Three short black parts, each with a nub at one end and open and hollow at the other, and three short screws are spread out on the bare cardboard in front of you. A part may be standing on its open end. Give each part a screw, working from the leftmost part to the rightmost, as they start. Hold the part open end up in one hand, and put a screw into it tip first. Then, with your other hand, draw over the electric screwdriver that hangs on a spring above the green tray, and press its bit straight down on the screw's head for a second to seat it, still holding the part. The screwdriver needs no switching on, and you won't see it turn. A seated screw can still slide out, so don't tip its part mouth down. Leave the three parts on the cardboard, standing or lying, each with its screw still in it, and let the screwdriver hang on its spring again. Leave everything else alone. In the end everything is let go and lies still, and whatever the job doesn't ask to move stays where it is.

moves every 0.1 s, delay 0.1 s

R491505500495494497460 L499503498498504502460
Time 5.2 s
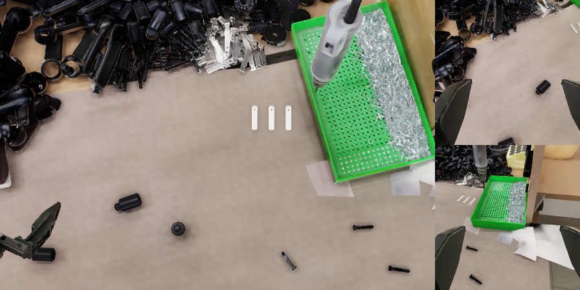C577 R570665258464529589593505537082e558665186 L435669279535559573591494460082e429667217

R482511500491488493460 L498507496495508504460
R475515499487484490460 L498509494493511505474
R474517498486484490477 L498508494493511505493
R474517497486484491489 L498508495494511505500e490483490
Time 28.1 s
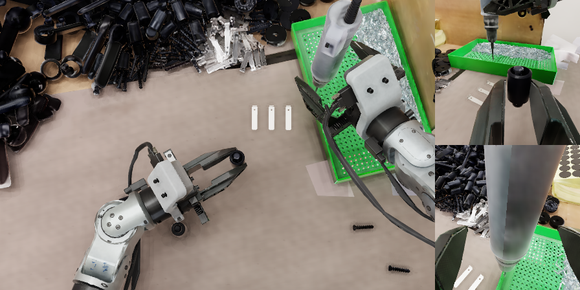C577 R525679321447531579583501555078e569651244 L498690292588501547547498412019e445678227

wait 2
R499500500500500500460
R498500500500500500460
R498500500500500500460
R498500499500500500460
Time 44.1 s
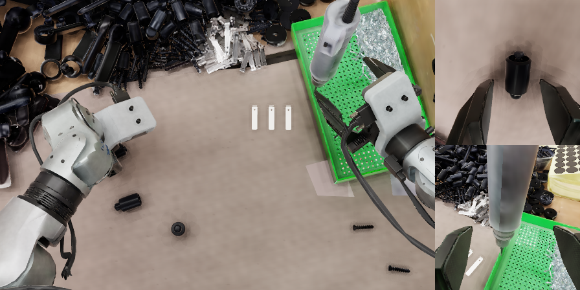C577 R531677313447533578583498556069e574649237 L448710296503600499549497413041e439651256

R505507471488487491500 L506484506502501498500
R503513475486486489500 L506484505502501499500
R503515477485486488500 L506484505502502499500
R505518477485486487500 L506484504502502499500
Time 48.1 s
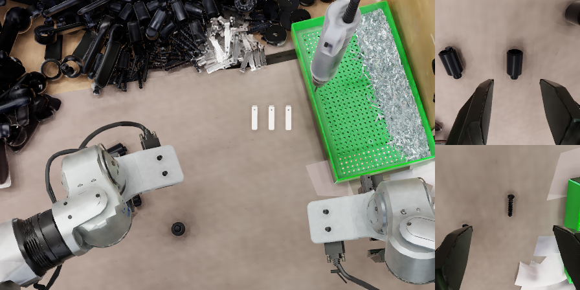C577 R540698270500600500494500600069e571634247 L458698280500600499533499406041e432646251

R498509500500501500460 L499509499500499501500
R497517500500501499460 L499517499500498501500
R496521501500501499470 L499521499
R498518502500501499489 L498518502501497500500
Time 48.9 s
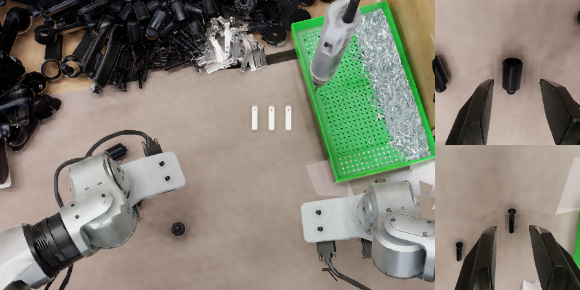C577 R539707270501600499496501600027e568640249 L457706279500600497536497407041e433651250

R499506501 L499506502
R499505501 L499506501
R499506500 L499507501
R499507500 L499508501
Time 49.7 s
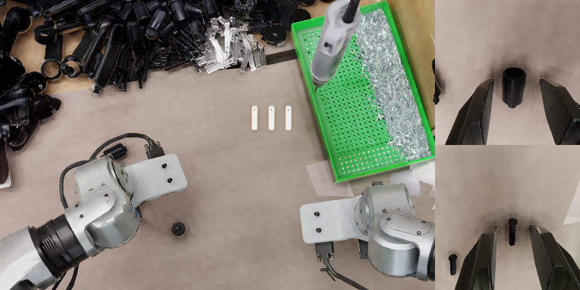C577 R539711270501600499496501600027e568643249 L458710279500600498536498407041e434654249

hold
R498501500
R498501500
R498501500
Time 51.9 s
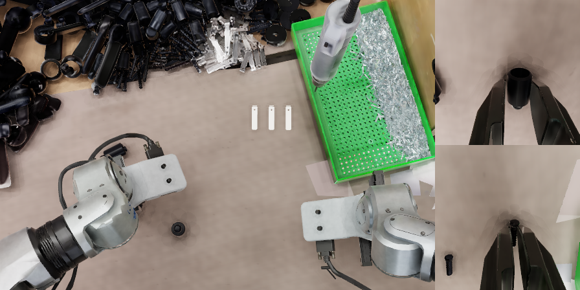C577 R539709272497600502498498600004e569642248 L458709279503600499537498407019e433654248

R477468507505507521497 L524472514513498478490
R477476508506507522497 L525480515513499478490
R479479509507508522497 L523482517514498478490
R478481511507507522497 L524485517514498478490
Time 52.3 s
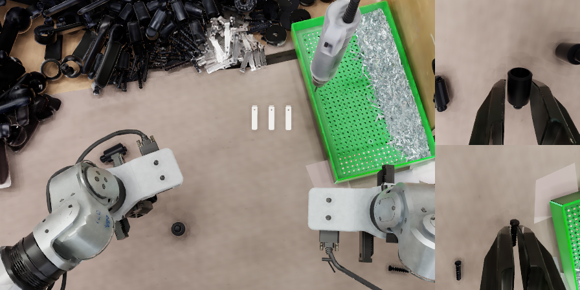C577 R534700274476597509510494599004e574639242 L465703280528596508539497408019e430656243

R478480512507507522497 L524485517515498477490
R479480512507508522497 L523485517515498478490
R481480512507509521497 L522485516515498478490
R480480512508508521497 L521485516514498478490
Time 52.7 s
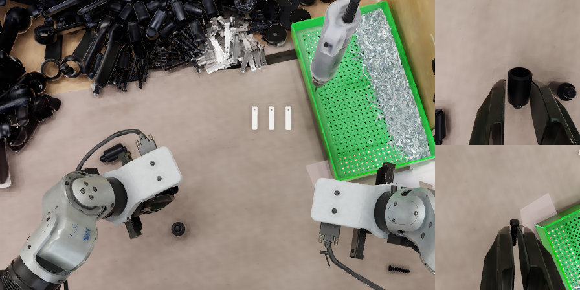C577 R528696276454587519522491597004e577641237 L474700283552583520540497409019e430662236

R481480512508508521497e504512486 L520486515514497478490
R482480512508508522497e503514486 L520486515513497479490
R482478514508508522497 L519487514513497479490
R482477515509508521497 L519487514513498479490
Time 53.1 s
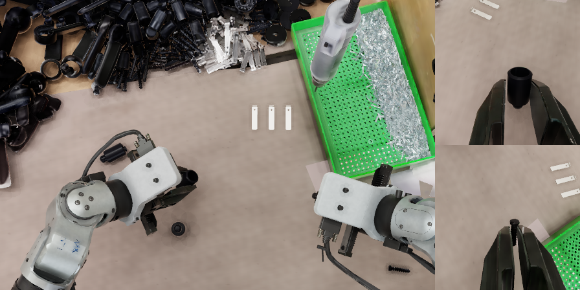C577 R522692279438572530535491593004e578645232 L481697287570564532543498410019e433669230

R481478513508508521497 L519488512513498478490
R482479511507508522497 L519488512512497479490
R482479511507508522497 L518489511512497479490
R484480510507508520497 L517490510511498480490
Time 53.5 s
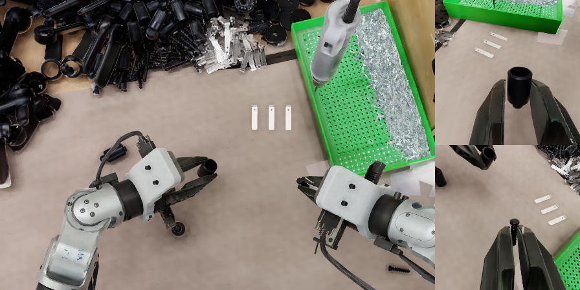C577 R516687283427553543546493588004e578650228 L489695290583539540545498411019e439675226

R486482509507506517497 L514491508510498483490
R489484507505505514497 L511493506508498486490
R494488505504503509497 L507494503506499491490
R495490504503502508497 L507495503505499493490
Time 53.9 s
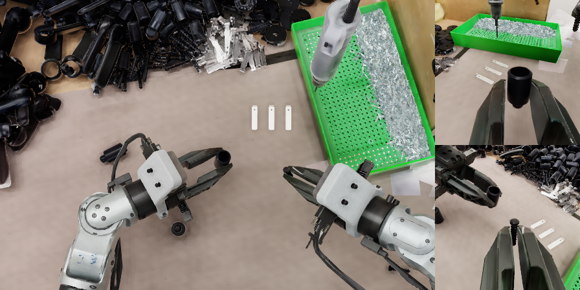C577 R512683286423537552554497584004e576655226 L493693293587519546547497412019e445678226

R495491503503502507497 L507494503505500493490
R494491503503502508497 L508494503504500492490
R494491502503502507496 L507495502504500493490
R494491503503503508496 L508494502504499492490
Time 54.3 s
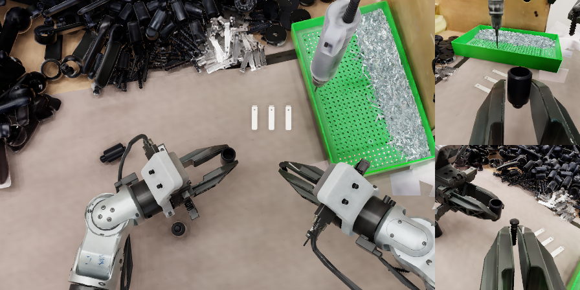C577 R511681287422529555557499582005e575657225 L495692294588510547547497412019e448680226

R494491502503503507496 L508494503505499492490e514505501
R496492501502501505496 L506494502504500494490
R498494500502500503496 L502496502502500498490
R499495500 L500497500
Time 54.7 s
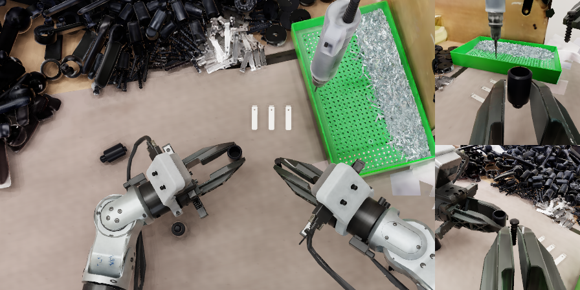C577 R509680288422523558560501580005e574660225 L497691294588502548548496412019e451681226

R499495499 L502497500
R498496499 L502496500
R498495499 L502497500
R498496499 L501498500
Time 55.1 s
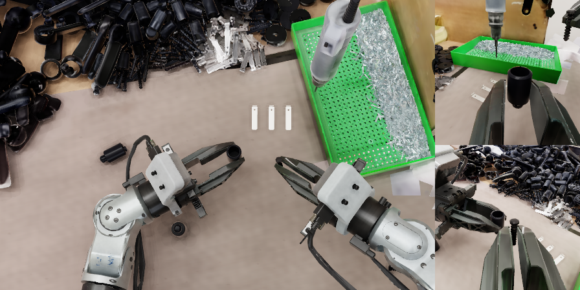C577 R509680288422522559560501580005e574660225 L497691294588502547548496412019e451681226

R498497499
hold
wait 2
R490499503502500503496
R480499507504500506496
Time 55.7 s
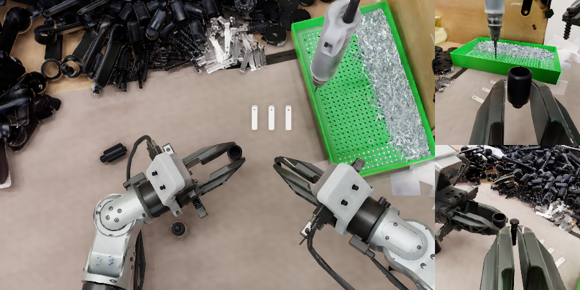C577 R509679288422521558560501580005e573660225 L497691294588502547547496412019e451681226

R475501510505500506496
R478504510504500504496
R483504508503500503496
R486504506503500503496
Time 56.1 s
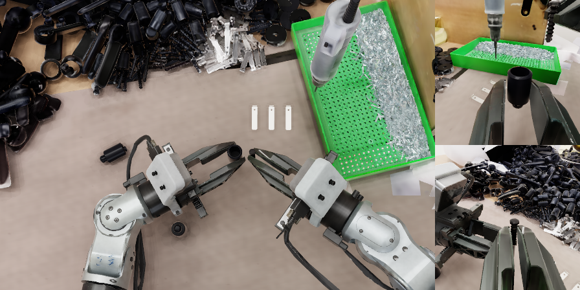C577 R500678291420511559559502581005e567666228 L497691294588502547547496412019e451681226

R488504505502500502496
R489504504502500502496
R491503503
R493503502502500501496
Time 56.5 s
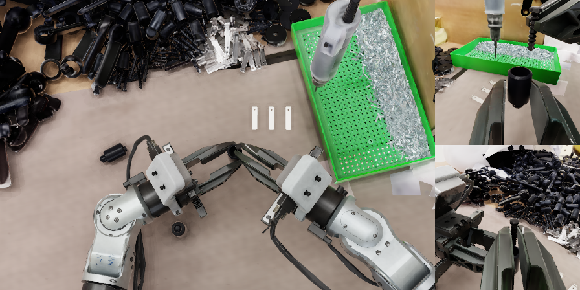C577 R497679293420507559559502580005e564668229 L497691294588502547547497412019e451681226

R495504501
R496506500
R497508499
R498506499
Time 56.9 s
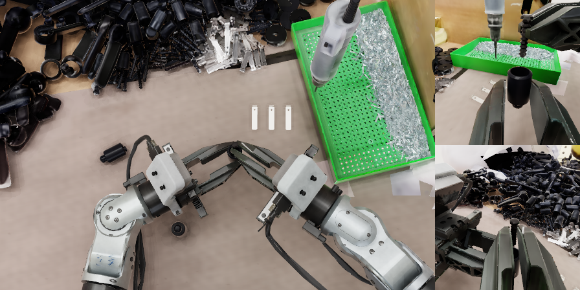C577 R496680293420505560560501580005e562669230 L497691294588502547547497412019e451681226

R498505498
R498503498
R498503498
R498503498
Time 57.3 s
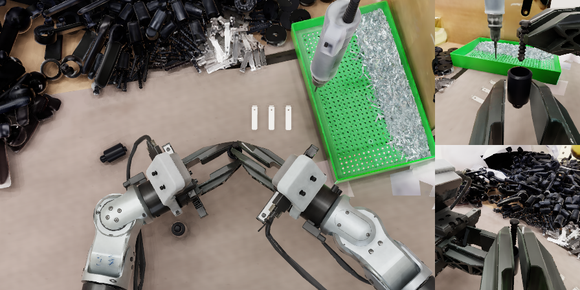C577 R496681294420505560560501580005e562670230 L497691294588502547547497412019e451681226

R497503498
R498502498
hold
hold
hold
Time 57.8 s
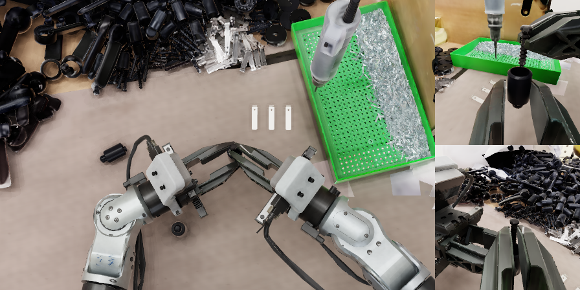C577 R495681293420506559560501580005e561670230 L497691294588502547547497412019e451681226

R500501501
R499502501
R499505501
R499506501
R500505500
R500505500
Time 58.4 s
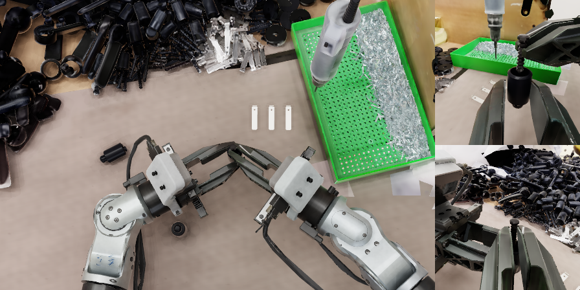C577 R495683293420506560560501580005e561670230 L497691294588502547547497412019e451681226

R500505500
R500506500
R500506500
R499504499
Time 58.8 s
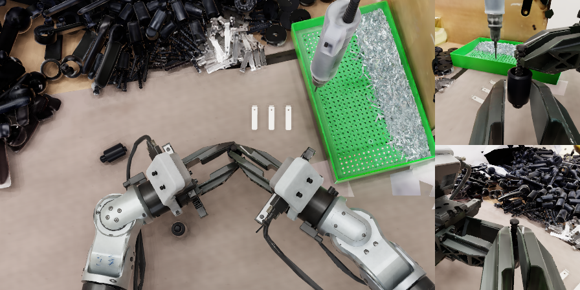C577 R495685293420506560560501580005e560671230 L497691294588502547547497412019e451681226

R499502499
hold
hold
hold
R500501500499500500540
